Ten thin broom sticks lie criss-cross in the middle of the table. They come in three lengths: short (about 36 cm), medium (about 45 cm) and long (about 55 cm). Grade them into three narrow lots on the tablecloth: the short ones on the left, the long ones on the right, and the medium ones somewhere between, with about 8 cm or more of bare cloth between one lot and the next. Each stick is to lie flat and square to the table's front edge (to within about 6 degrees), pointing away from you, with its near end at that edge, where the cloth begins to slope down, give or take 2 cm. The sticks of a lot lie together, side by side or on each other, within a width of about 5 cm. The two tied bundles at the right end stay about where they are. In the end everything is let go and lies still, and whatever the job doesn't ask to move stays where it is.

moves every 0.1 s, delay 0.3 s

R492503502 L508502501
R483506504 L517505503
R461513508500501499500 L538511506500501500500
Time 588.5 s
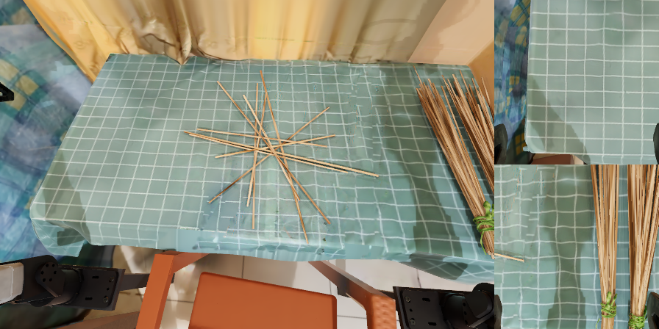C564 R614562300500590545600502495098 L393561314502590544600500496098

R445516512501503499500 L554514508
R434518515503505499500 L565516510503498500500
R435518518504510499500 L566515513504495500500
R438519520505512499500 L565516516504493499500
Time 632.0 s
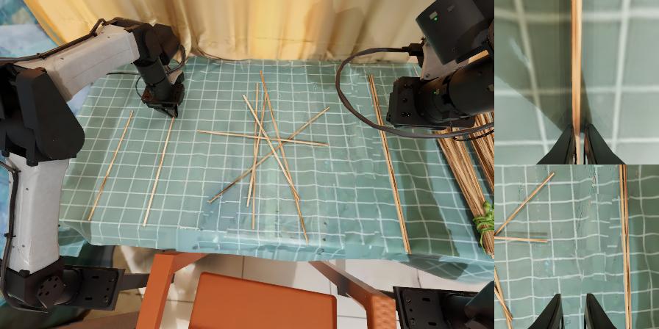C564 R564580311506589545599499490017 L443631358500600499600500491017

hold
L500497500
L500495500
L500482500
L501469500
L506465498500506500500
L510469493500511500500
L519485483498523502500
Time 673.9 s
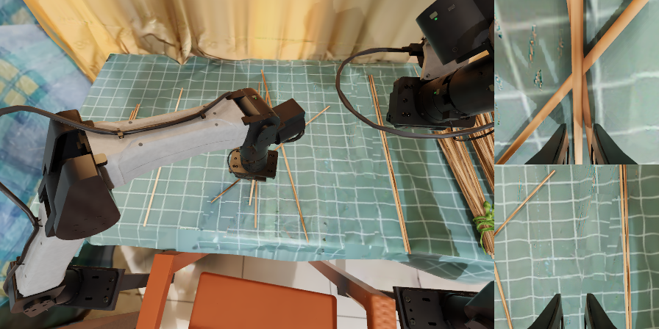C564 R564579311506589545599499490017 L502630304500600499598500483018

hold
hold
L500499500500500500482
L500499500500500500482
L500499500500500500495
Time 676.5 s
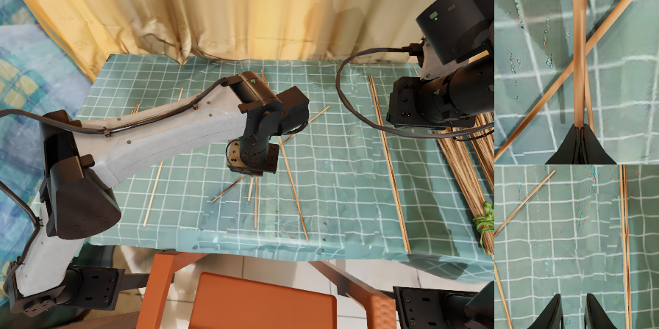C564 R564579311506589545599499490017 L502622304499600498598501482003

hold
L499492500
L498485500
L489477499
L479474498
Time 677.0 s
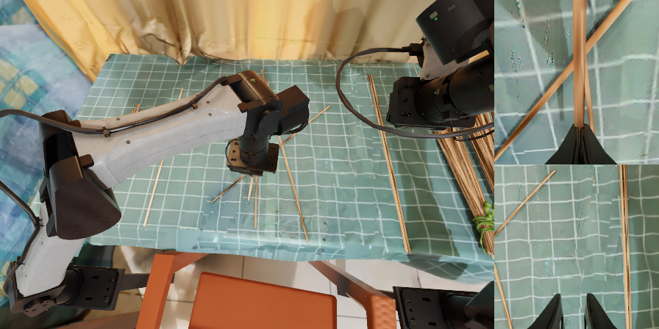C564 R564579311506589545599499490017 L502622304499600498598501482003

L460478496500499500497
L448479495
L437482496503498496497
L434486499505499494497
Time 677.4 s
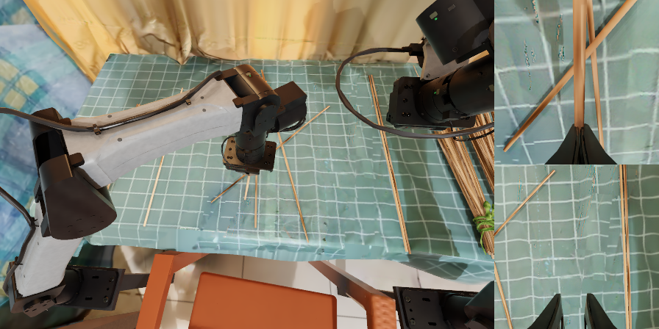C564 R564579311506589545599499490017 L498619303497600497598503483003

L430490500505499493497
L429493501506500493497
L428494501506501494497
L427495499505502495497
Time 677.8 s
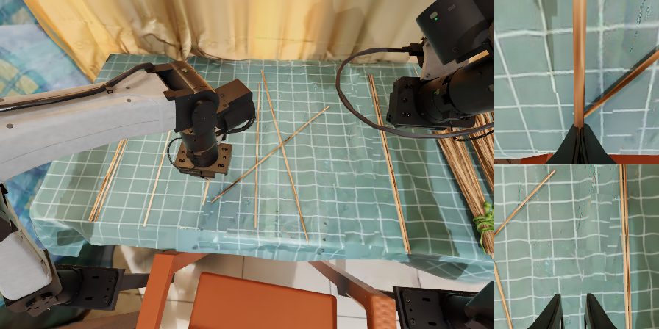C564 R564579311506589545599499490017 L473615300494600494599505486003

L425499498505503495497
L423503497504503496497
L425515496504504497497
L428525497504505498497
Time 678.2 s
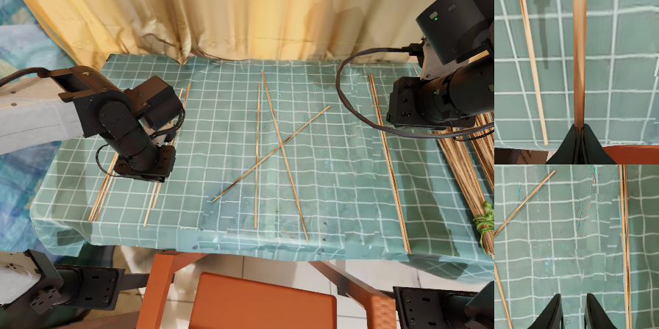C564 R564579311506589545599499490017 L446614298497600496600503491003

L441533498504507498497
L452534501505507498497
L473528506506508497497
L485523509507508498497
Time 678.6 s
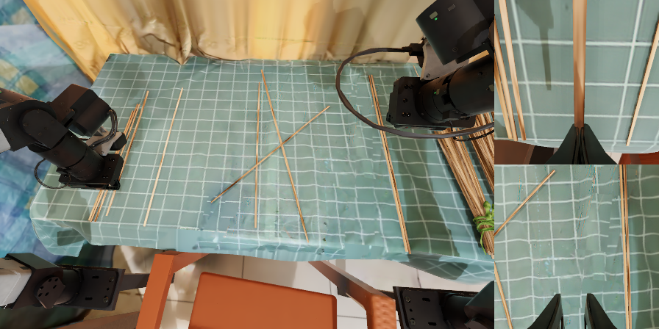C564 R564579311506589545599499490017 L418619295498600495600501496003

L496515511507507498497
L500512509506505498497
L501509506504503499497
L501507504503501499497
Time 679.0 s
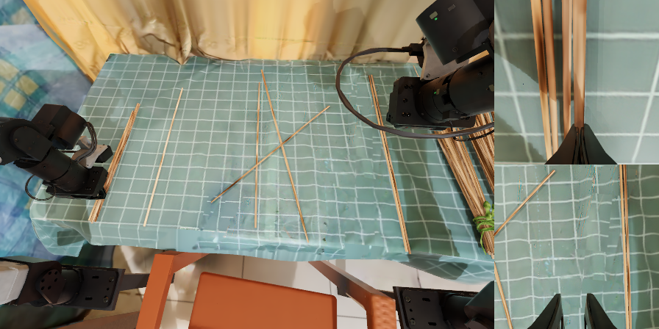C564 R564579311506589545599499490017 L407628294499600496600501492003

L502505503
L501504502
L501504500
L501504500
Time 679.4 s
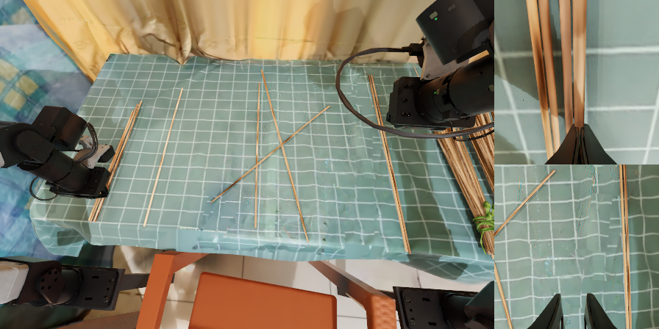C564 R564579311506589545599499490017 L407629295500600499599500490003

L501503500
L501501501
hold
hold
